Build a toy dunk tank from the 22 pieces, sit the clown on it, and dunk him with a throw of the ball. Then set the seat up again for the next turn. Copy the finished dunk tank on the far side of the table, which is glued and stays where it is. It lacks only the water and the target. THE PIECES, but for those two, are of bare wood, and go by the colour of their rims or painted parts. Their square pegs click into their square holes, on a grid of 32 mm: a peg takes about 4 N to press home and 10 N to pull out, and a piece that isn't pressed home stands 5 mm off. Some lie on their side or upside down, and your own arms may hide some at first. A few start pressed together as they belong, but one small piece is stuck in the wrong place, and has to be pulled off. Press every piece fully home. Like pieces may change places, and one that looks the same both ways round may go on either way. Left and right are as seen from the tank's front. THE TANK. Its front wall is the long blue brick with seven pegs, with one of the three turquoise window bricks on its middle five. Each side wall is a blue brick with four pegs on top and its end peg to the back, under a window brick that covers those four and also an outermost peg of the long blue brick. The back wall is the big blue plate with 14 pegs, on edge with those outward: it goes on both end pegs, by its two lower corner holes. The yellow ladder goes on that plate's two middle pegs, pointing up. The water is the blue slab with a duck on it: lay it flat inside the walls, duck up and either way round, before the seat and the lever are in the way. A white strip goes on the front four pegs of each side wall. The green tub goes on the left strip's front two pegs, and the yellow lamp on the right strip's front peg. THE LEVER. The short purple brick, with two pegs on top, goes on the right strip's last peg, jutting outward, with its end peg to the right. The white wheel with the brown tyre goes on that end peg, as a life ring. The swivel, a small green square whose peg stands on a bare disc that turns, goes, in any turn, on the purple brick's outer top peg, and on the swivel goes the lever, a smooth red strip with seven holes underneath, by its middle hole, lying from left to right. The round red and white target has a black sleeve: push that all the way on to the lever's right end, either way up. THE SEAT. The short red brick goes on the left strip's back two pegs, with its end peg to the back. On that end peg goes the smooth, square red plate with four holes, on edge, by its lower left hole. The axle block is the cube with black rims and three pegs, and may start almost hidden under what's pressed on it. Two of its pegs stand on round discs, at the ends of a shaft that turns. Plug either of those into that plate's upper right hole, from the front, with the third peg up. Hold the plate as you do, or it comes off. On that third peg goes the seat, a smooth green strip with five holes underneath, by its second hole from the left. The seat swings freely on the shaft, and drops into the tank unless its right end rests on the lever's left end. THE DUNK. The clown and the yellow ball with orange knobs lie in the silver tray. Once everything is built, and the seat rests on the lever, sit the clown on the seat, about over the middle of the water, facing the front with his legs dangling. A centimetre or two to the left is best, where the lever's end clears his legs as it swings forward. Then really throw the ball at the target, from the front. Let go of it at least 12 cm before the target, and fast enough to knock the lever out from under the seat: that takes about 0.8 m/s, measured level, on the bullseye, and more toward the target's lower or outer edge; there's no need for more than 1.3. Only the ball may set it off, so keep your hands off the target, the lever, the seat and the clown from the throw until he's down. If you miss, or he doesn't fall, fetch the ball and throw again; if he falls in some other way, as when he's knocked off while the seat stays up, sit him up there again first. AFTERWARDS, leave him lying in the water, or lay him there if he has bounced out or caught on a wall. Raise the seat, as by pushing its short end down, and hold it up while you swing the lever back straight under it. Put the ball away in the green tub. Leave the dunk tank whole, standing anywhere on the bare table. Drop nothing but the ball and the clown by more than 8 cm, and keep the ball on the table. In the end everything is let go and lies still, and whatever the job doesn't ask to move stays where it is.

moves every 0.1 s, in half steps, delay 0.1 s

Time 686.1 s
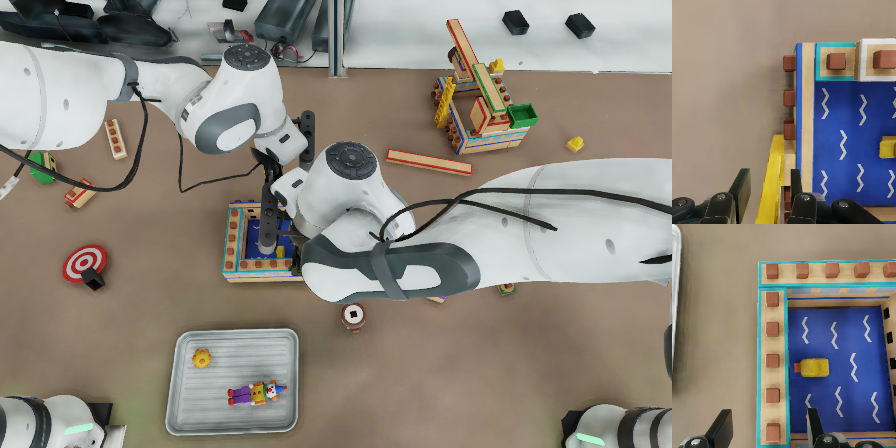C563 R480695330470595502497497600057e586575272 L470701374501600499502499400032e393578300

R521422499
R520424501
R517422502
R516414503502504496500
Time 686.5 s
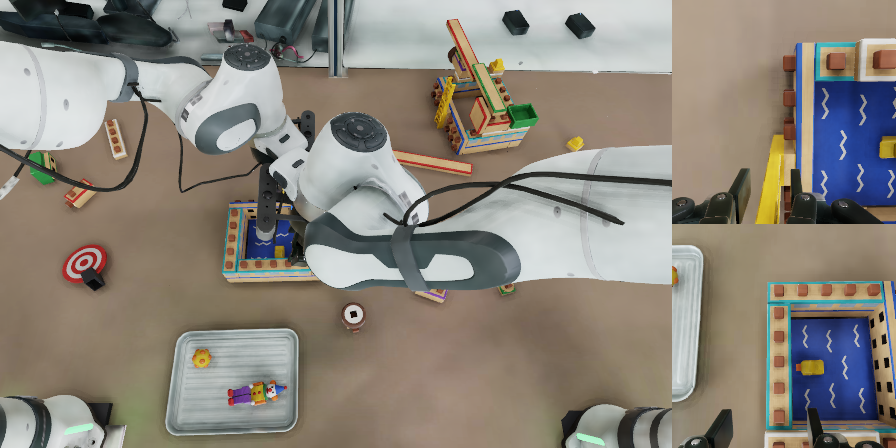C563 R482681329469595501496498600057e592569269 L470701374501600499502499400032e393578300

R514424507503504495500
R513420511503504495500
R510416511503504495500
R508408515505504494500
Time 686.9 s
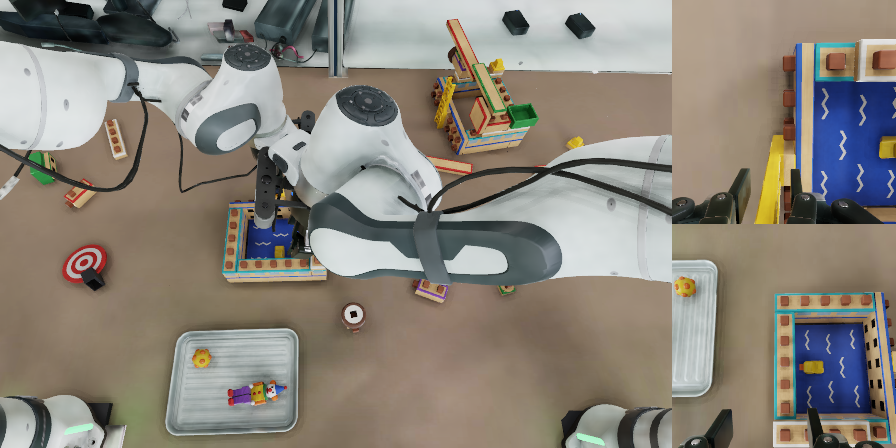C563 R482670327468595500496499600057e596565266 L470701374501600499502499400032e393578300

R507422517505504494500
R509420518505506494500
R511422519505506494500
R511422519505506494500
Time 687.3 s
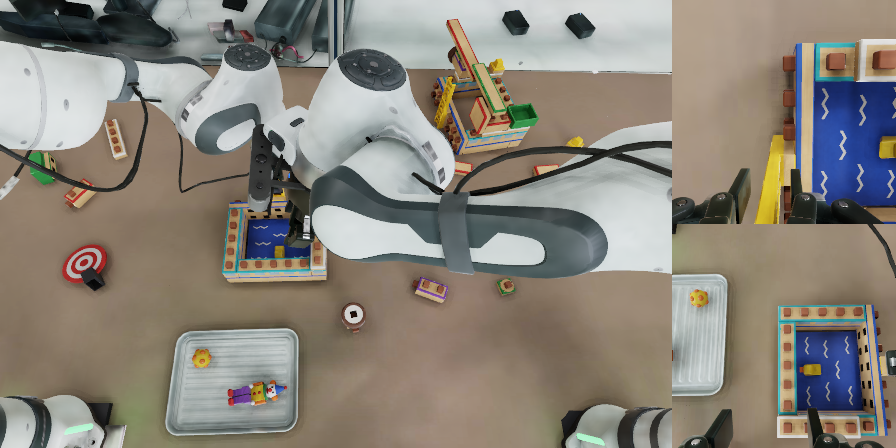C563 R482657327468595500496499600057e600563264 L470701374501600499502499400032e393578300

R510440520506504492500
R510448520506504492500
R510458520506506492500
R507462521506506492500
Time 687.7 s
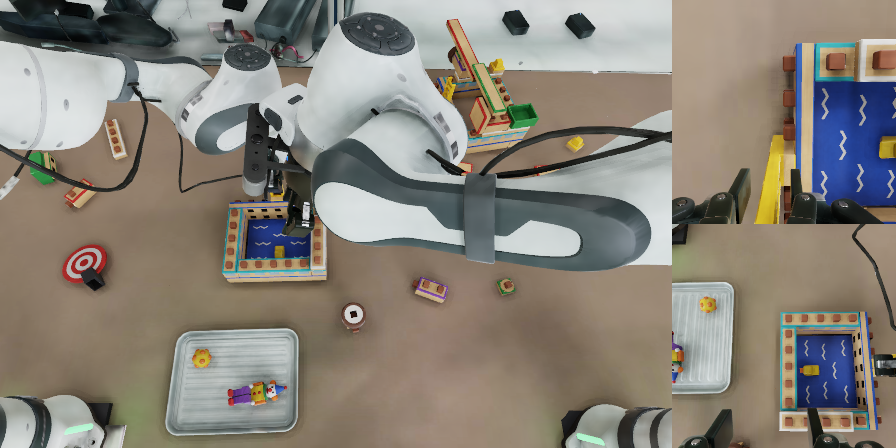C563 R483647326468595499496499600057e602562262 L470701374501600499502499400032e393578300

R509466522506506492500
R509468522508506493500
R509478522508506493500
R510480520505506494500
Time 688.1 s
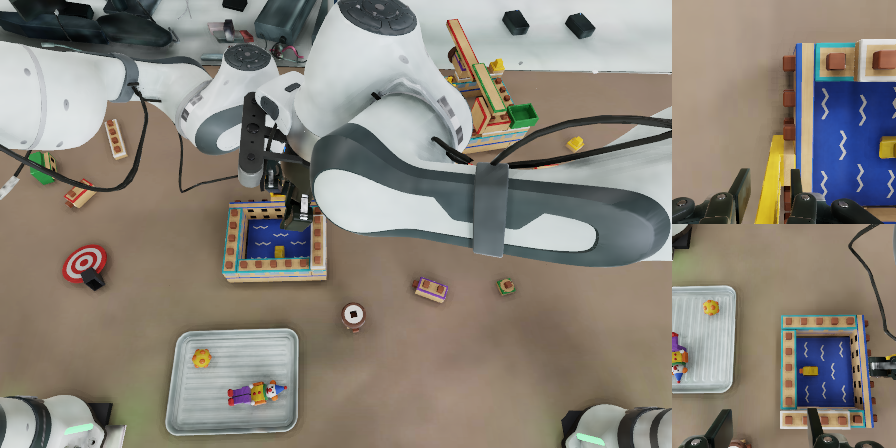C563 R482643326468595499496499600057e603561262 L470701374501600499502499400032e393578300

R510480520505506494500
R510478520505506494500
R510476520505506494500
R510480520506506492500
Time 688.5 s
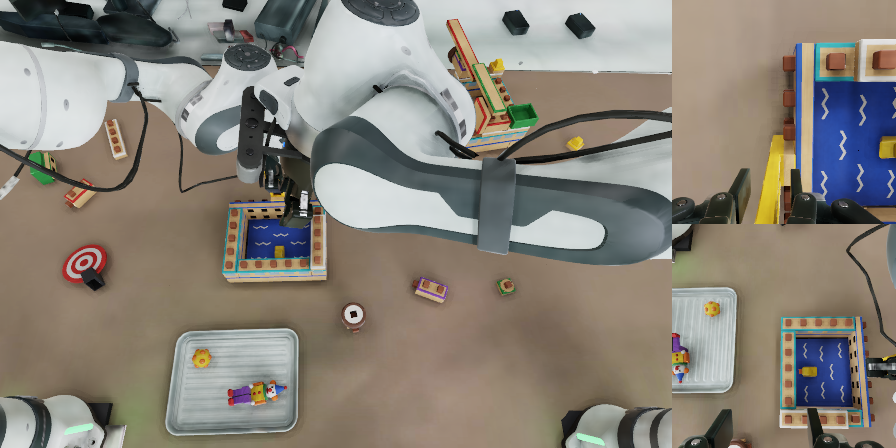C563 R482641326468595499495499600057e603561262 L470701374501600499502499400032e393578300

R512484521506508492500
R512490521506508492500
R511494523505506494500
R511496523507506495500
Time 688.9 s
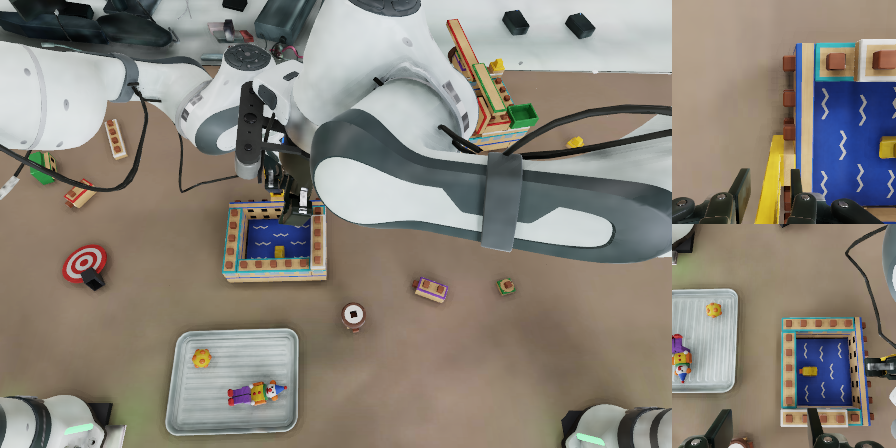C563 R482639326468595499496499600057e603561261 L470701374501600499502499400032e393578300

R509496522507506495500
R510496520507506495500
R510496520507506495500
R510496520507506495500
R510496520507506495500
R510496520507506495500
R507496517505506494500
R505496513504504495500
